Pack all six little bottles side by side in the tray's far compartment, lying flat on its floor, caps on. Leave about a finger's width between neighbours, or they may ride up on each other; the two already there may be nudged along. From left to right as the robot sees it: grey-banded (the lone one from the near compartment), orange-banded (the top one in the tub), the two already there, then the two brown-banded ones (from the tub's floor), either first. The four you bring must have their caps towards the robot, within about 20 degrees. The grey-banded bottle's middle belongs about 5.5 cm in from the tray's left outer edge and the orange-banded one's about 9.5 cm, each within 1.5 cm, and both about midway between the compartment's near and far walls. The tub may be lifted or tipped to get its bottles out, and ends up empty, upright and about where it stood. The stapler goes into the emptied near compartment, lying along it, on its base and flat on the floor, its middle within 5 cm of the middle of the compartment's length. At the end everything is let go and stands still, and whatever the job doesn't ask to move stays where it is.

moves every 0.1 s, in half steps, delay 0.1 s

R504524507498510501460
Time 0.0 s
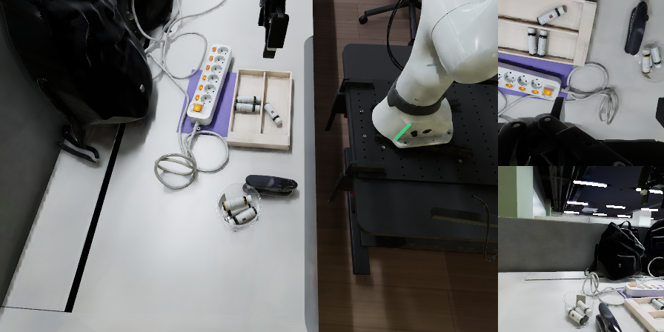C563 R507618381487599495510497401088e635538392

R506546515498518499460
R510572524496528499460
R512588530493536498460
R512584530494536500466
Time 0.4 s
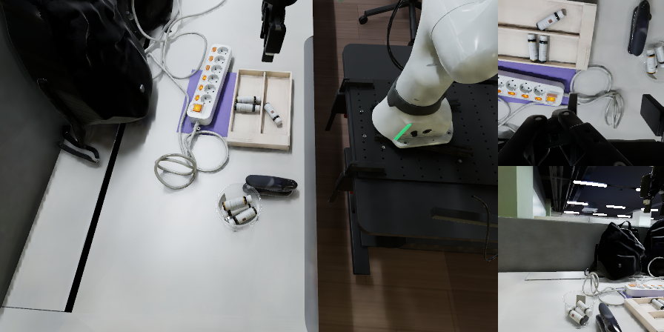C563 R508625383488599496503496400059e634538391

R511586528494538500477
R511584528494538500487
R511578526494536500500
R511582526494538500500
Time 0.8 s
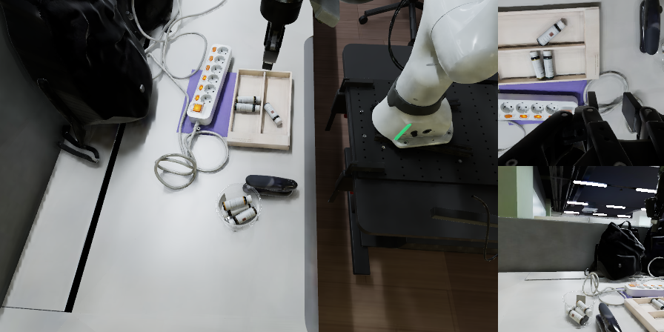C563 R510638388488599495485494401030e632537390

R509584527494540500500
R509580525493536498500
R511584526493538498500
R510586529493538498500
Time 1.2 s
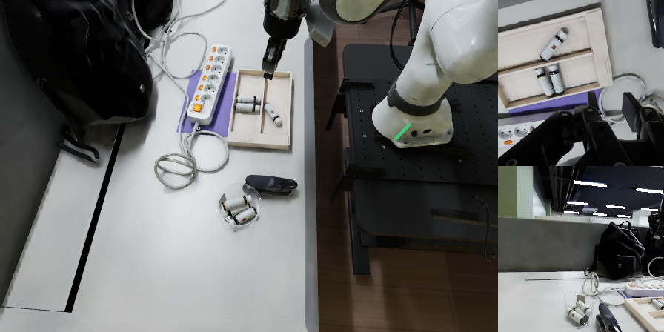C563 R511650391488599495469491405030e628536389

R509582527493538498500
R510584529495538497500
R510588529495540497500
R509582527495536497500
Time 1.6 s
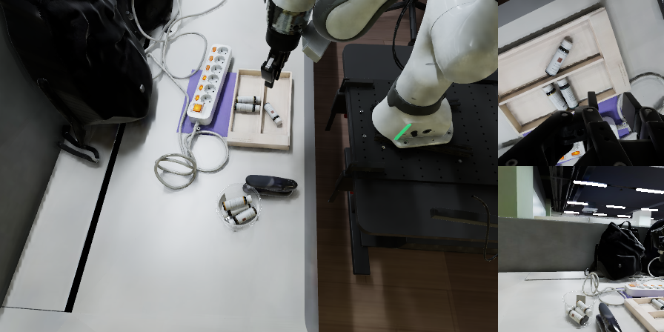C563 R513662395488599494453489413030e620534389

R510586529495538497500
R510590529493540498500
R508584529493538498500
R510588530495538497500
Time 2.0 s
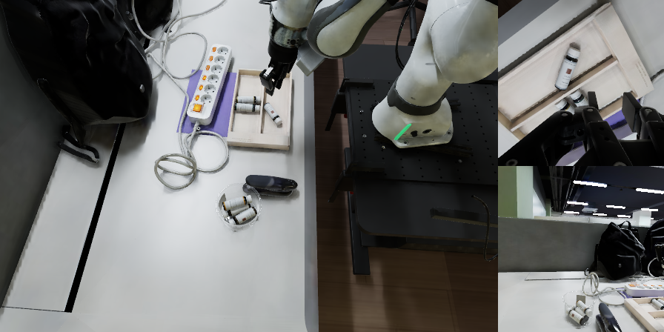C563 R515674399487599494438487423030e609533390

R509586533495538497500
R508582531495536497500
R504562522497526497500
R503552518497520497500
